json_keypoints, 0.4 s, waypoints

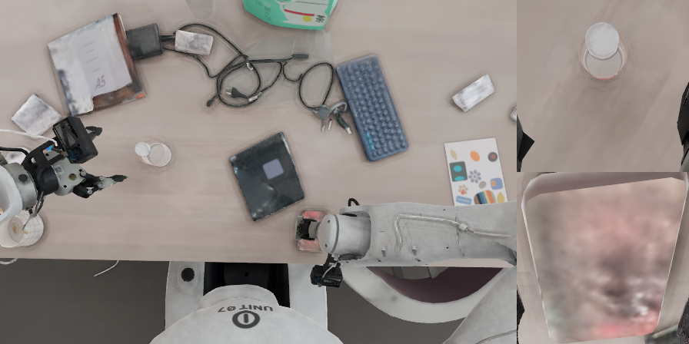R 183 -173 18, -9 8 -99, 13 99 7, 92. L 354 261 251, 36 -61 -71, -87 -50 -1, 84. Camera 301 1 951, 3 -3 -100, 0 -100 3
{"right": {"points": [193.7, -183.0, 136.7, 175.5, -228.2, 13.7, 189.7, -117.6, 21.7]}, "left": {"points": [311.0, 334.2, 336.5, 308.7, 235.1, 251.1, 398.8, 287.1, 251.8]}}

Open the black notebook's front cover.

{"right": {"points": [192.8, -184.1, 136.5, 173.8, -231.5, 13.3, 189.6, -116.6, 21.5]}, "left": {"points": [310.8, 334.1, 336.3, 308.1, 234.8, 250.9, 399.0, 287.6, 251.4]}}
